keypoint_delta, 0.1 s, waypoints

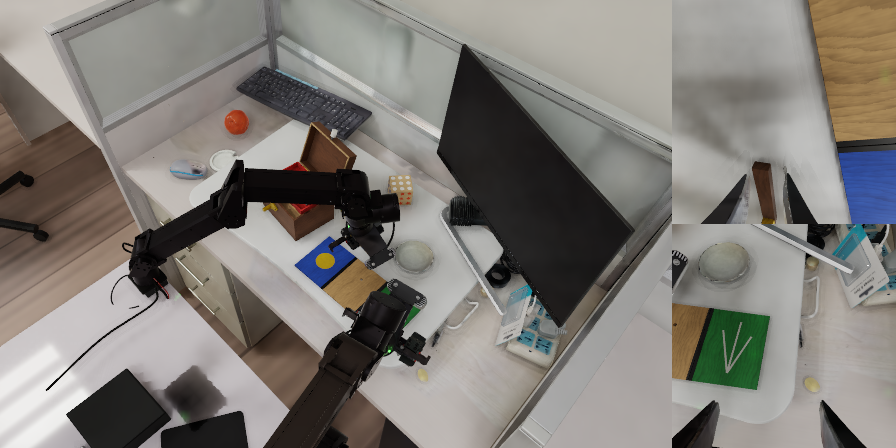R 120 911 447, 42 71 56, 80 0 -60, 63. L 68 1044 751, 10 96 26, -84 22 -49, 23. Camera 1063, 0 79 61, 100 0 0

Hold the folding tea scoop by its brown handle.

R500501500496499504503500497 L502508504496501498504499502
